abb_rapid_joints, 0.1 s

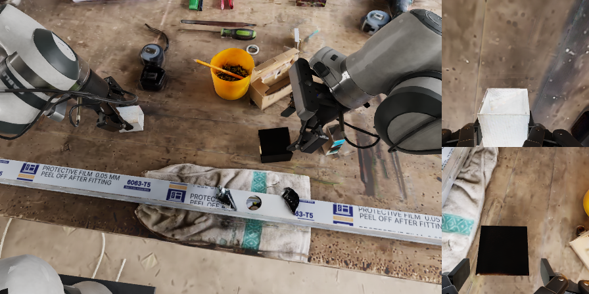R joints 111 -77 -105 -136 -71 132 -46, 441 -78 69, -8 48 -87, 99 17 1, 89. L joints 29 17 -20 -142 -36 154 -60, 463 326 40, 6 -34 -94, 98 20 -1, 52. Camera 77 7 698, 44 9 -89, 12 -99 -5
T_ROB_R: MoveAbsJ [111.3,-77.2,-105.1,-136.2,-70.7,132.3,-45.9], vmax, fine, tool0;
T_ROB_R: g_MoveTo 88.9;
T_ROB_L: MoveAbsJ [29.2,17.2,-20.3,-142.3,-35.7,154.4,-59.5], vmax, fine, tool0;
T_ROB_L: g_MoveTo 52.4;

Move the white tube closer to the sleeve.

T_ROB_R: MoveAbsJ [111.6,-70.9,-101.1,-137.4,-69.8,127.3,-42.6], vmax, fine, tool0;
T_ROB_R: g_MoveTo 89.2;
T_ROB_L: MoveAbsJ [27.3,16.1,-21.8,-143.0,-33.4,152.7,-57.1], vmax, fine, tool0;
T_ROB_L: g_MoveTo 11.9;
